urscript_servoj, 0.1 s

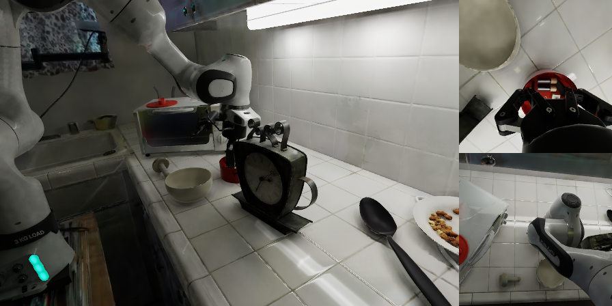R joints -26 17 23 -122 -5 132 39, 545 -22 21, -12 8 -99, 62 79 -1, 59. Camera 170 -694 381, 45 81 -37, 86 -51 -8
servoj([-0.4565, 0.2974, 0.4051, -2.1211, -0.0798, 2.2967, 0.6757])
rq_move(82)

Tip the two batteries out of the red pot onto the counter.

servoj([-0.4557, 0.3182, 0.4045, -2.1069, -0.0817, 2.3019, 0.6776])
rq_move(202)
